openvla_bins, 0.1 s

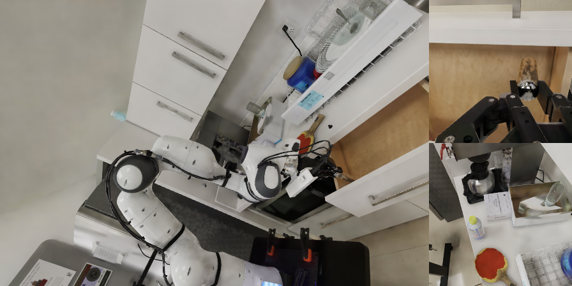R 433 104 742, 97 19 12, -22 63 74, 28. Camera 542, -89 -43 -16

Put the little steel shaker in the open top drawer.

132 130 128 128 129 128 0
